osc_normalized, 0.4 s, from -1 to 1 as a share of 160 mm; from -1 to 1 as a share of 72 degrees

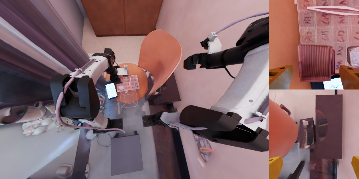R 278 -346 313, 46 1 -89, 1 -100 -1, 94. L 354 78 77, 5 -27 -96, -100 -1 -5, 63. Camera 63 15 631, 30 -9 -95, -11 -99 6

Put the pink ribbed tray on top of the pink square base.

[0.000, 0.000, 0.000, 0.000, 0.000, 0.000, -1.00, -0.224, -0.111, 0.171, 0.065, 0.038, 0.007, -0.37]
